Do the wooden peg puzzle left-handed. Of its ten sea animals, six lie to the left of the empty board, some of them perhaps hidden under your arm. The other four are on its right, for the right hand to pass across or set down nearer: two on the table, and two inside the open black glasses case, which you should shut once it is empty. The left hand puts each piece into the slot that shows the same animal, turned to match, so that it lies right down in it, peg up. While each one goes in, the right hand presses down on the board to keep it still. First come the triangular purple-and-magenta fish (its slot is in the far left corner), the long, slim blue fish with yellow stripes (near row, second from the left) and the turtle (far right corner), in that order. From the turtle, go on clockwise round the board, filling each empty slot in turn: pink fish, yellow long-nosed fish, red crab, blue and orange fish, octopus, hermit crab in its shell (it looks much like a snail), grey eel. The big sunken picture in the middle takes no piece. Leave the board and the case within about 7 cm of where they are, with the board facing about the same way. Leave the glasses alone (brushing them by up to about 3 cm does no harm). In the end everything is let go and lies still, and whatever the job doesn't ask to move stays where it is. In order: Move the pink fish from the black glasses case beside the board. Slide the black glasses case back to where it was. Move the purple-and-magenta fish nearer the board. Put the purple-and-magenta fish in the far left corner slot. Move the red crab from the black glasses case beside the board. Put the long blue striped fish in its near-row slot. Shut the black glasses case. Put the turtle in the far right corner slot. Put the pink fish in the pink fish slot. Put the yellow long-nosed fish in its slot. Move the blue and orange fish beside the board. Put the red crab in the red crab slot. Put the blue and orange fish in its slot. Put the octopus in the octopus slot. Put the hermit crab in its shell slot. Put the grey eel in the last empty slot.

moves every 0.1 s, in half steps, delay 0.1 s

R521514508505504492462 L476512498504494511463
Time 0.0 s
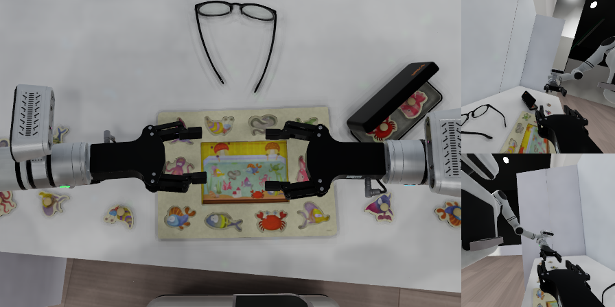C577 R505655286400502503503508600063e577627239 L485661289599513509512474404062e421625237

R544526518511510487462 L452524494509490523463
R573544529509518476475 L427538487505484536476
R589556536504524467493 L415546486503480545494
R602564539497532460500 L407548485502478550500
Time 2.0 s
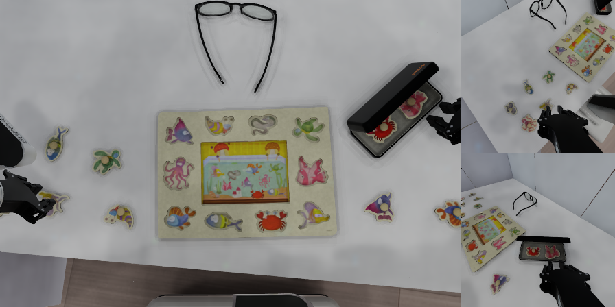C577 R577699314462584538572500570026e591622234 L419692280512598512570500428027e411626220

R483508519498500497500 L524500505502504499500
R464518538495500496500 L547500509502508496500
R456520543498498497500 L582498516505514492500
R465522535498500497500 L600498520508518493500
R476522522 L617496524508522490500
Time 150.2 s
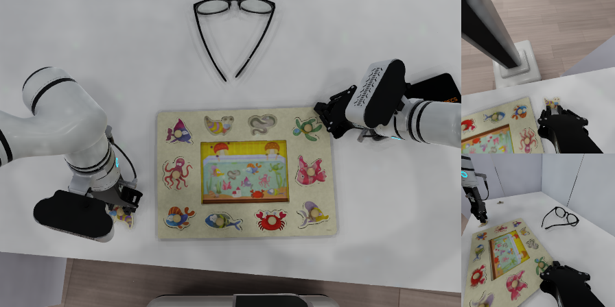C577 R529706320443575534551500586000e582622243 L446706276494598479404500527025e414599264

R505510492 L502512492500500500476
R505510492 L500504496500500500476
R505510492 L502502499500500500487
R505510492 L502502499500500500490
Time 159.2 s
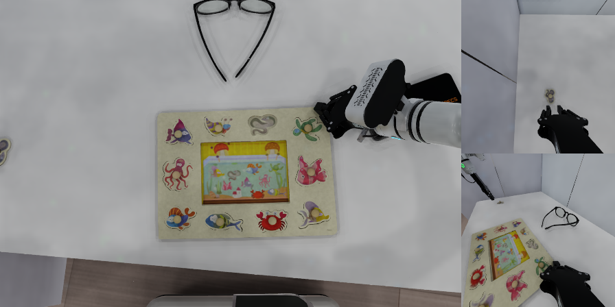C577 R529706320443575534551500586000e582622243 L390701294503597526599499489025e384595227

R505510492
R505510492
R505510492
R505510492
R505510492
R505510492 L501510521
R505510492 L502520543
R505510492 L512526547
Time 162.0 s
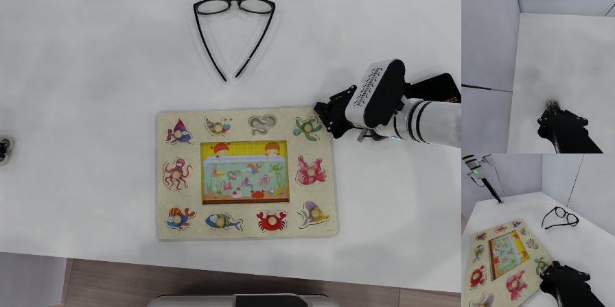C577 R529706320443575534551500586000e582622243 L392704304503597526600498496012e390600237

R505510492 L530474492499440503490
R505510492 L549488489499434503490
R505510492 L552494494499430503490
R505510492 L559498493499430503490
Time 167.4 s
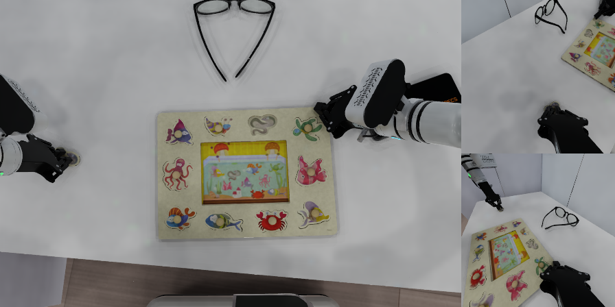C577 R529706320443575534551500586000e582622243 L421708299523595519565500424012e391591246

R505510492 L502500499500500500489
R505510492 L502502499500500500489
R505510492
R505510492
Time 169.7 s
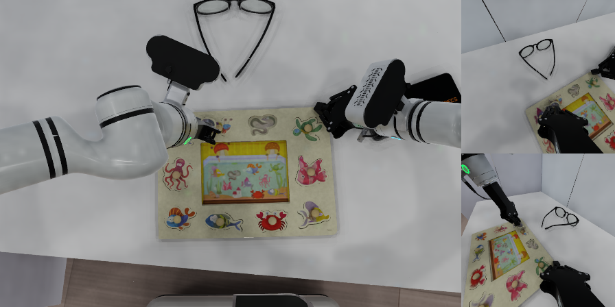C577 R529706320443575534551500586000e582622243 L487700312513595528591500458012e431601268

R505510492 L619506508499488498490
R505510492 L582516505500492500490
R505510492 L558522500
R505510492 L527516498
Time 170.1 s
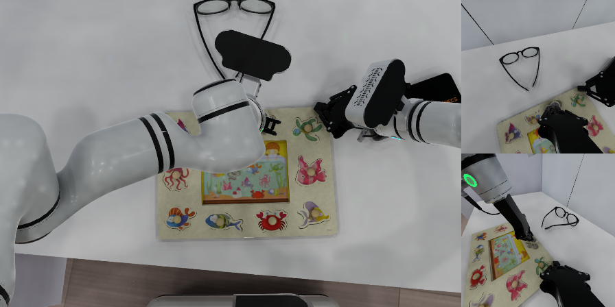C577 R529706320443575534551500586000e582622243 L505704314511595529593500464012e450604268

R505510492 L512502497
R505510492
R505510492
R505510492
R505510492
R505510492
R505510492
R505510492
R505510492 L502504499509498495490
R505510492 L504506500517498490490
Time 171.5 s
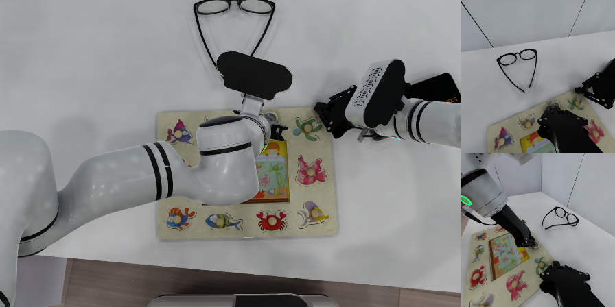C577 R529706320443575534551500586000e582622243 L507705314516591539594498465012e448607266

R505510492 L499504494e498490508
R505510492 L497504490e494488510
R505510492 L500500500500502500514
R505510492
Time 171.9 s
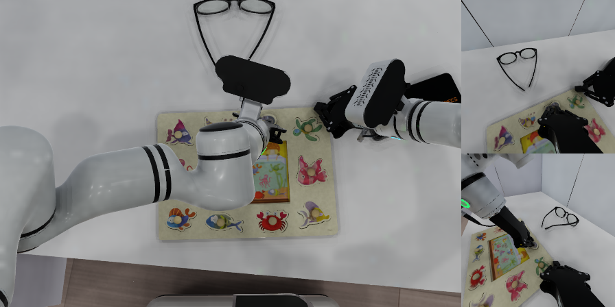C577 R529706320443575534551500586000e582622243 L506706313517591539593498465014e447606266

R505510492
R505510492 L501500502500500500493
R505510492 L501500502500500500491
R505510492 L500500500500500500494
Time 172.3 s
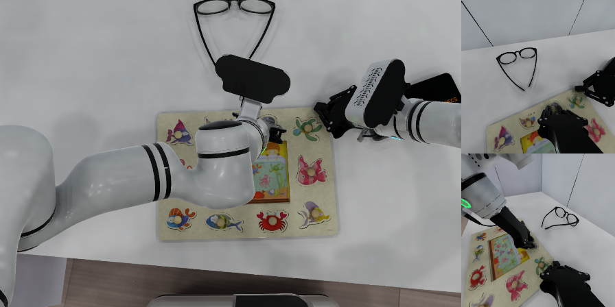C577 R529706320443575534551500586000e582622243 L506706313517591539594498465020e447606267

R505510492
R505510492
R505510492
R505510492
R506488490 L492476495497500502509
R506466487 L484452489494500506509
R507446465501500497540 L446444476491500508540
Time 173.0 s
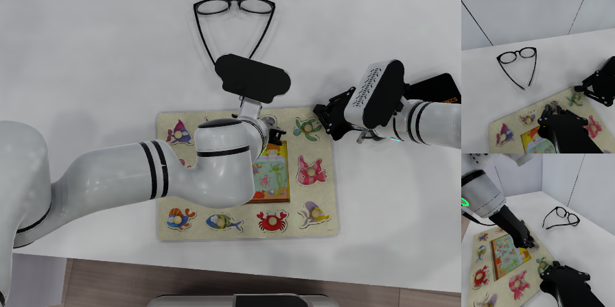C577 R528703318443575533551501586000e586622240 L505701311515592536593499464024e443603268

R508442439501500497540 L413450456485500506539
R512456423500498496540 L396460455484498507526
R514462426500500496533 L405462459486498508508
R510474443501500497520 L430470469491498505500
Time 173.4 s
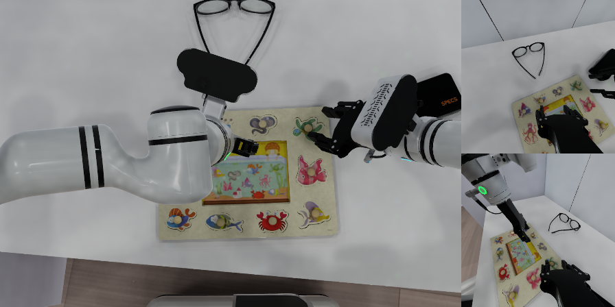C577 R528692307444576534552500586047e594620231 L490693302512596527593499463061e432598271

R510484459499500498509 L450480479495498503500e452496489
R508492479 L473490490e473506490
R506500494 L489498497
R502502499
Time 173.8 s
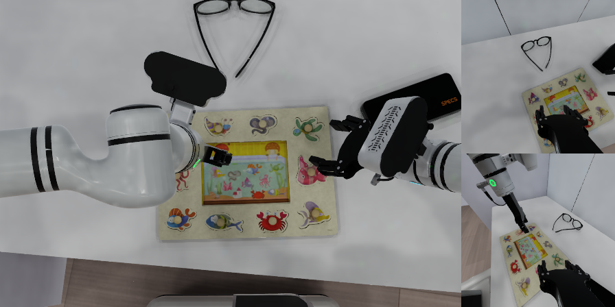C577 R529688300444576533552501586061e598620225 L482689298509597524593500464062e424596270

R502500499
hold
hold
hold
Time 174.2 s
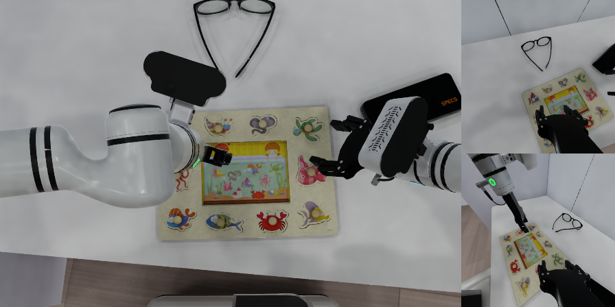C577 R529689300444576533552501586061e598620225 L482689298509597524593500464062e424596270

hold
hold
hold
hold
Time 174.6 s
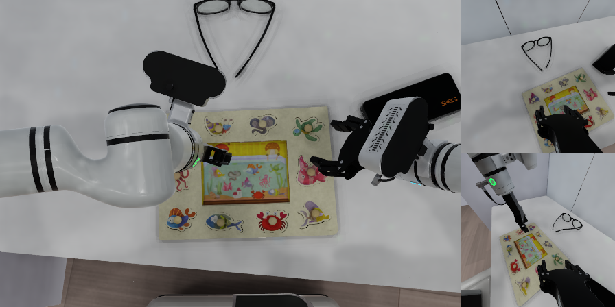C577 R529688300444576533552500586061e598619224 L482689298509597524593500464062e424596270

hold
hold
hold
hold
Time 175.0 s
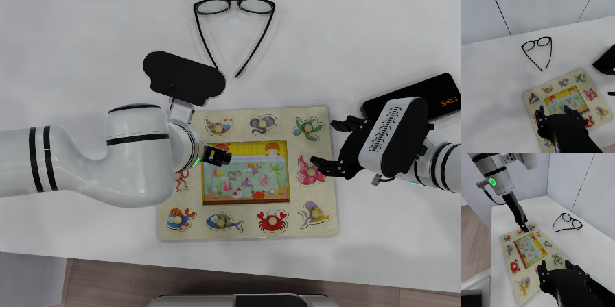C577 R529688300444576533552500586061e598619224 L482689298509597524593500464062e424596270

done
